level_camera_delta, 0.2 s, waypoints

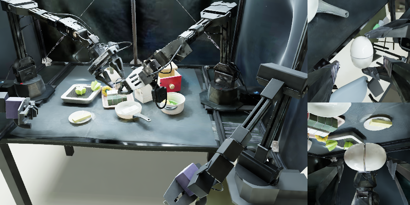R -106 417 803, -59 71 38, -54 0 -84, 57. L -138 399 827, 62 72 -30, 66 -69 -31, 59. Camera 598, 0 51 86, 100 0 0

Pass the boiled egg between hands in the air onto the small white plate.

R500500500500500500496 L512512492499499500501
